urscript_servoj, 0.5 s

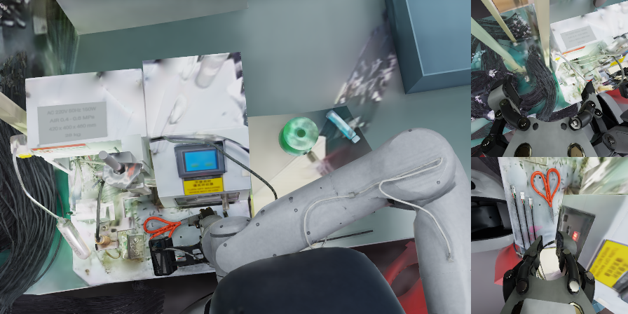R joints 1 -86 -28 -106 -25 20 57, 277 92 103, 25 25 -94, 96 4 27, 26. L joints 103 -53 -146 -119 11 -32 -79, 354 454 360, 76 -31 -57, -37 -93 1, 121. Camera 186 39 1286, 19 -3 -98, -16 -99 0
servoj([0.0163, -1.4924, -0.4870, -1.8464, -0.4358, 0.3516, 0.9971]) # right
rq_move(200) # right
servoj([1.7894, -0.9330, -2.5398, -2.0818, 0.1919, -0.5640, -1.3757]) # left
rq_move(0) # left

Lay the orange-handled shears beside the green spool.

servoj([-0.1228, -1.5818, -0.5870, -1.6008, -0.5906, 0.2281, 0.8370]) # right
rq_move(203) # right
